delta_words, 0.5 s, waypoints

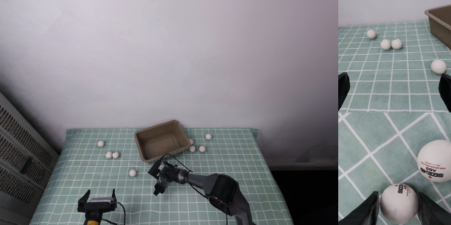R -16 924 326, -11 99 9, 56 -1 83, 39. L -283 795 248, -8 34 94, 99 10 5, 100. Camera 950, 2 73 68, 100 -2 0

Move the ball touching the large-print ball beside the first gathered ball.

R left 4 down 3 tipleft 1 open 17 L right 0
